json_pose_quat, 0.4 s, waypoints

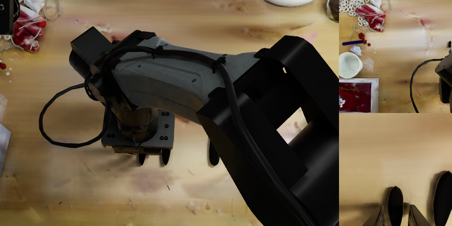R 238 58 18, -2 1 -100, -3 -100 -1, 22. L 276 225 321, 49 1 -87, -1 -100 -2, 98. Camera -17 0 693, 43 2 -90, 2 -100 -1
{"right": {"position": [0.238, 0.058, 0.018], "rotation": [0.004, -1.000, 0.014, 0.010], "gripper": 0.022}, "left": {"position": [0.276, 0.225, 0.321], "rotation": [0.006, -0.968, 0.009, -0.251], "gripper": 0.098}}

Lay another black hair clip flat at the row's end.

{"right": {"position": [0.267, 0.052, 0.061], "rotation": [0.002, -1.000, 0.011, 0.010], "gripper": 0.021}}
